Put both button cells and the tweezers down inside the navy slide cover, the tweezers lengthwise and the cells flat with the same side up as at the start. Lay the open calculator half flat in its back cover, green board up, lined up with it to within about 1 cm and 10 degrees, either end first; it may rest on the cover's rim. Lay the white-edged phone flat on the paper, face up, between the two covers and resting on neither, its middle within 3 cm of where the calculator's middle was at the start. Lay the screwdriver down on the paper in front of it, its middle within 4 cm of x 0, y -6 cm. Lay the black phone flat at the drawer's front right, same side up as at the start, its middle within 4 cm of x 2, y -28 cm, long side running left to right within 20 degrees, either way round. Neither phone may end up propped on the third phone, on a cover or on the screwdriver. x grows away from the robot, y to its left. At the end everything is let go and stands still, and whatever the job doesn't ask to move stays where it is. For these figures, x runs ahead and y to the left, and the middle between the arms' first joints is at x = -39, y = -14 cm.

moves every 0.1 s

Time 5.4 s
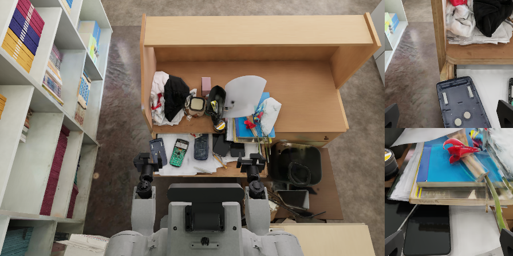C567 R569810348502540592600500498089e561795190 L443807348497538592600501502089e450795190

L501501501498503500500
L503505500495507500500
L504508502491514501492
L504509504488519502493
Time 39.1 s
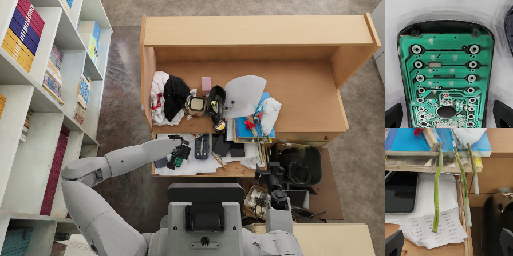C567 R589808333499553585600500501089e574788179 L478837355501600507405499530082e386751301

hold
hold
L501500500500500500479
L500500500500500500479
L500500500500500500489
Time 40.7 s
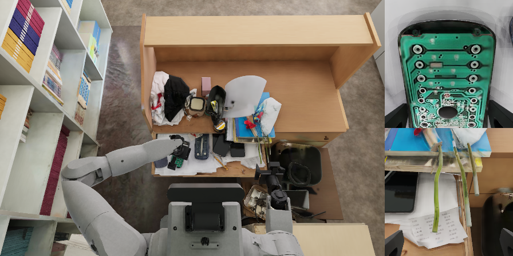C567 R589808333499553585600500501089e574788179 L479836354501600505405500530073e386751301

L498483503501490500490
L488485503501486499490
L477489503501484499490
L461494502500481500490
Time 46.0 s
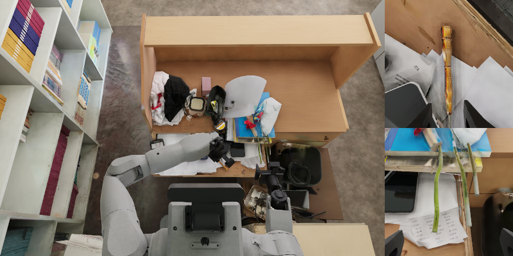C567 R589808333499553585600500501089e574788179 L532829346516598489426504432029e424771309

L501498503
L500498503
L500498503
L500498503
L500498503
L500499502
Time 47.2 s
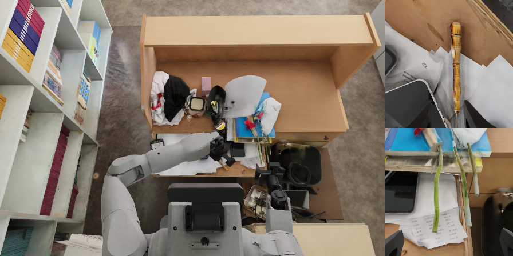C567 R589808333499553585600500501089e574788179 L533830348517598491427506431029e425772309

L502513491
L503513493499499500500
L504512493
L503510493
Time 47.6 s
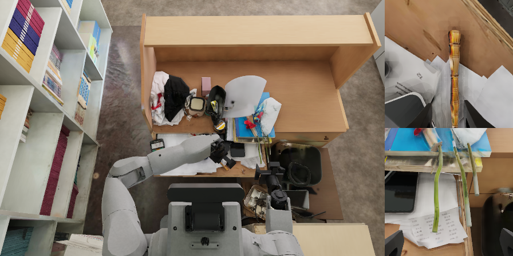C567 R589808333499553585600500501089e574788179 L534833346517598490428506431029e426773308

L501509494
L500509497
L500510498
L500510497
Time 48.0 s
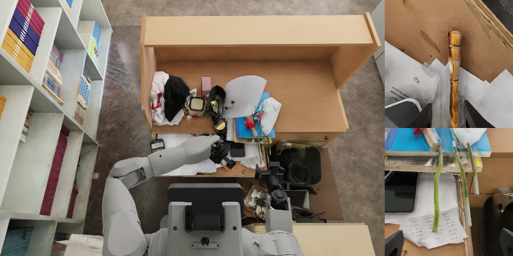C567 R589808333499553585600500501089e574788179 L534836346517598490429506430029e426774307

L500509496
L500506496
L500504496
L500503496
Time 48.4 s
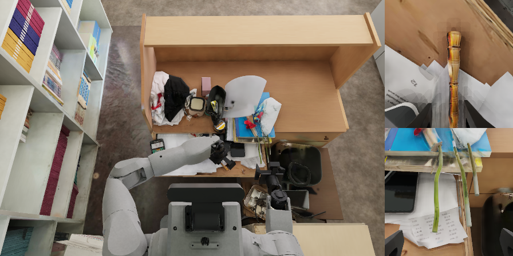C567 R589808333499553585600500501089e574788179 L534837346517598490429506430029e426775306

L500503496
L500503497
L501503497
L500502497
L500501498
hold
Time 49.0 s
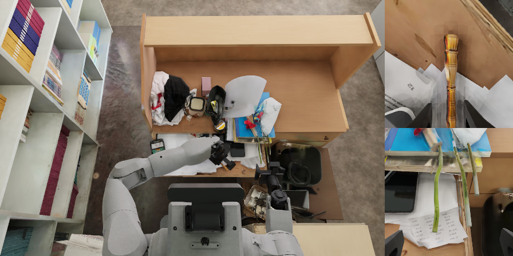C567 R589808333499553585600500501089e574788179 L534838345517598490429505430029e426775306

hold
L500500500500499500472
L500501500500499500472
L500500500500500500487
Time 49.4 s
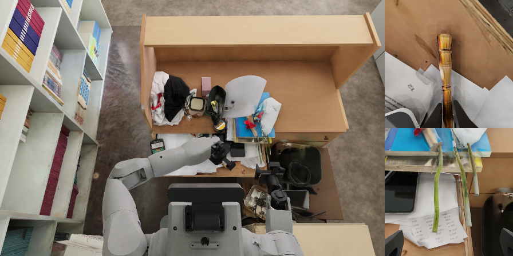C567 R589808333499553585600500501089e574788179 L534838345517598490429505430011e426775306

L500500500500500500491
L500500500500500501491
L500500500500500500491
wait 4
L499498500
L500495500
L500491501
L500488501
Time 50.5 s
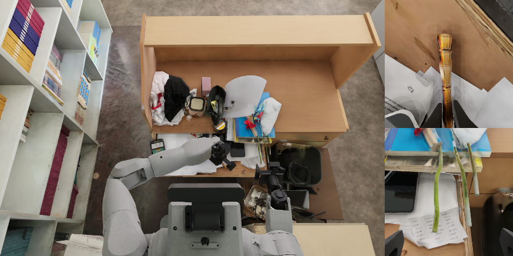C567 R589808333499553585600500501089e574788179 L535837344517598489428505431011e426775306

L500485500500495500491
L500482503500490500491
L489485501500486499491
L479490497500484499491
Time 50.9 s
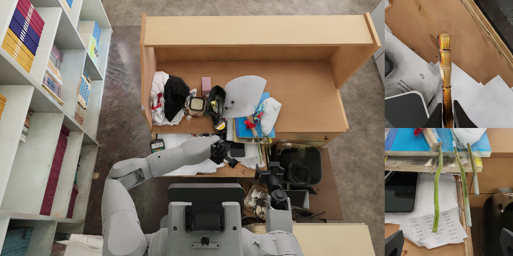C567 R589808333499553585600500501089e574788179 L534830345520598493439506421011e423775305

L462497492499482499491
L452502488499481499491
L441504485498477499491
L435504485499475499491
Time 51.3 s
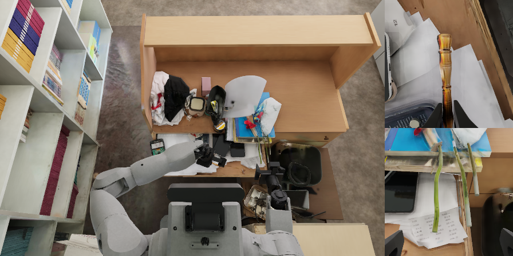C567 R589808333499553585600500501089e574788179 L516829341524597499465507407011e407777293

L436505484499475500491e451507443
L438505482499476500491e457507440
L444505482499478500491e464506441
L449504480499480499491e468504443
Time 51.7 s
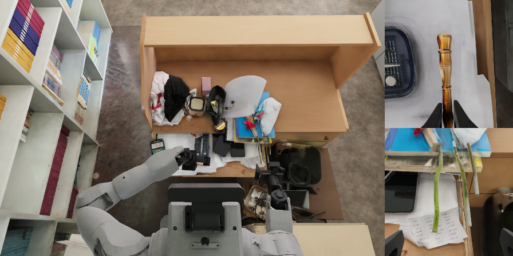C567 R589808333499553585600500501089e574788179 L497829338524597505492508401011e394779276

L456508483499483499491e476505449
L462512486499486500491e486509450
L477517489499491500491e498512462
L490521491499496500491e505513472
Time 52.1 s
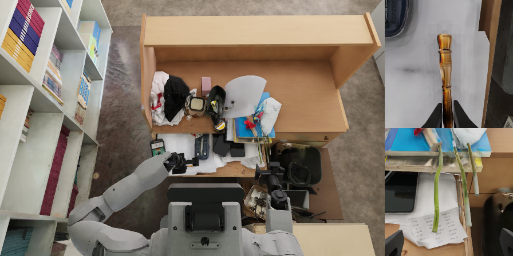C567 R589808333499553585600500501089e574788179 L485833335523597510508508401011e389781261

L500518492
L504512496
L501506501
L500505502e510509490
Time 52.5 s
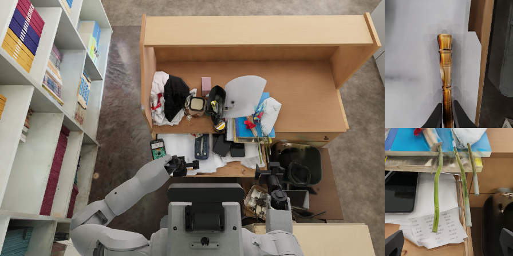C567 R589808333499553585600500501089e574788179 L485837333524597509507507401011e391784257

L499504503e512511489
L503506497
L504505494
L501502498
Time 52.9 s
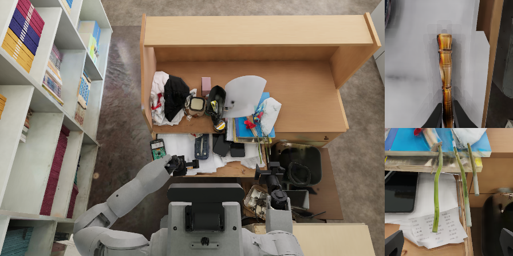C567 R589808333499553585600500501089e574788179 L485838334524597510508508401011e394786255

hold
L500502499
L500502499
hold
L500501499499500500517
L500501500500500500517
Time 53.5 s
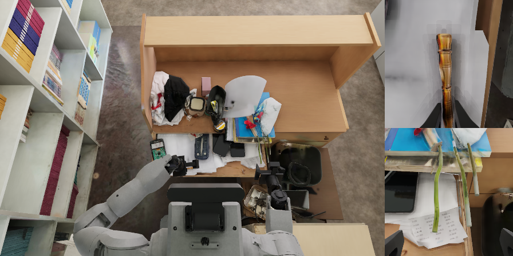C567 R589808333499553585600500501089e574788179 L485838334524597509508507401018e394786255

L500500500500500500514
L501498501
L500498502
L500498501
hold
L500497501
L500495501
L499491501
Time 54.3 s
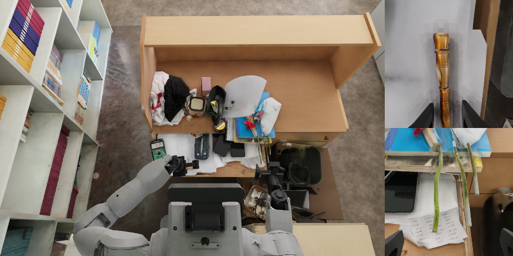C567 R589808333499553585600500501089e574788179 L485838333524597508507507400025e394786255

L499488500e506505494
L499487502500507502500e505503503
L501489500500514504500
L505487496499522505500
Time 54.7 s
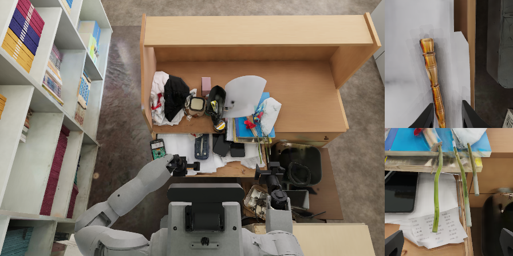C567 R589808333499553585600500501089e574788179 L487835331521598502493504400025e394786258

L499480508503525507500
L500480516504526508506
L507484517504527508506
L518490516504527507511
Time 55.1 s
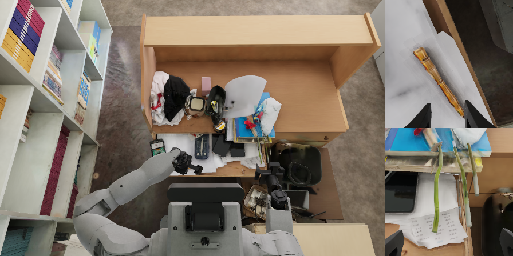C567 R589808333499553585600500501089e574788179 L487829333512599499459504409030e393781270

L527494518505527506508
L531494519505527505512e521488547
L532494519505527505509e521485548
L531494523507530506513e522483547
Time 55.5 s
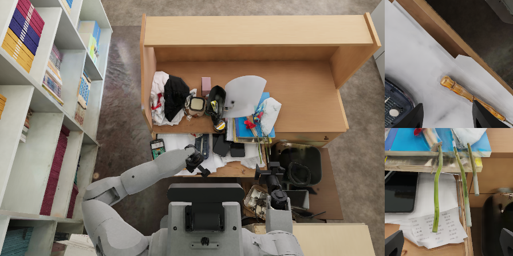C567 R589808333499553585600500501089e574788179 L499829337503600501425503434046e402778287

L532494526508531506510e525484545
L535493524509530504513
L535492521508528503509
L531494519508527502513
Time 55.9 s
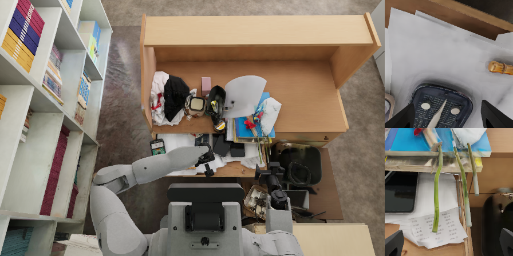C567 R589808333499553585600500501089e574788179 L512828345499599512404502472062e411773300

L530498517508527502509e518482530
L530496518508527501513e517480529
L530494522509528501509
L530492522509526500512
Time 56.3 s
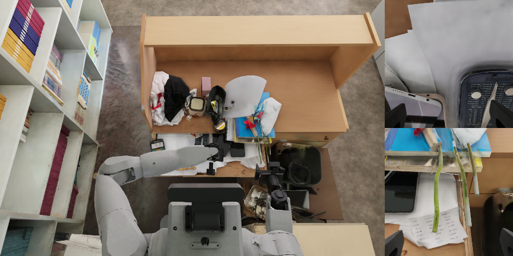C567 R589808333499553585600500501089e574788179 L523828351504597522401502511078e417767309

L529495517508525500509
L523498511506521499509
L518498510504516499505
L511497509503511500505
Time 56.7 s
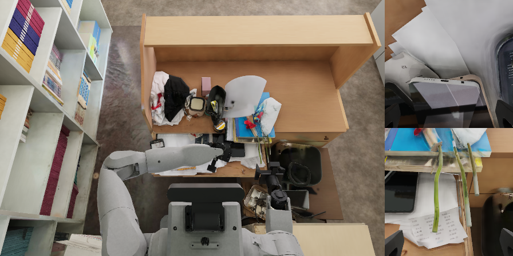C567 R589808333499553585600500501089e574788179 L532828355512596527408501539087e421764314

L507498508503507500500
L505498503502504499500e502502499
L502500501e501504497
hold
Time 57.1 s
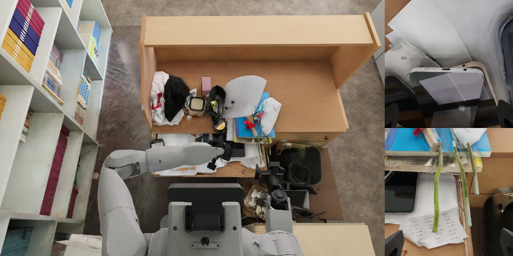C567 R589808333499553585600500501089e574788179 L534827357514595529410500543089e421763315

hold
hold
hold
L502503506
L506506512
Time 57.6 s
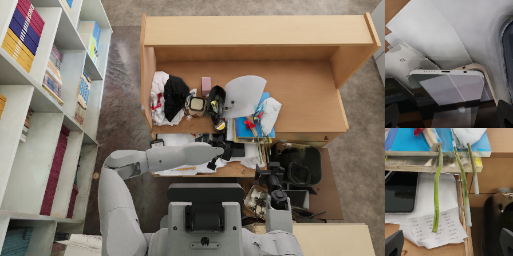C567 R589808333499553585600500501089e574788179 L534828358514595529410500543089e422764315

L506504510
L506504506
L504507505
L504507505
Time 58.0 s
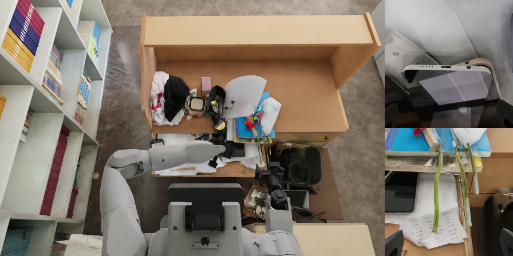C567 R589808333499553585600500501089e574788179 L536830361514595529410500543089e424764315

L502505503
L501505500
L501507499
L501508499
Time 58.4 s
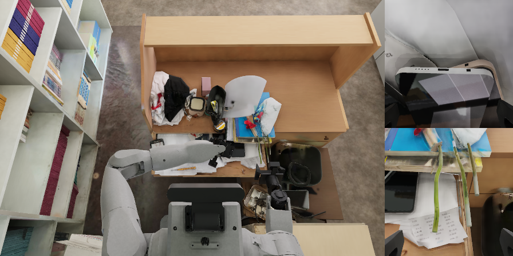C567 R589808333499553585600500501089e574788179 L536832362514595529410500543089e425765315

L501507498
L502506498
L502503499
L501502499
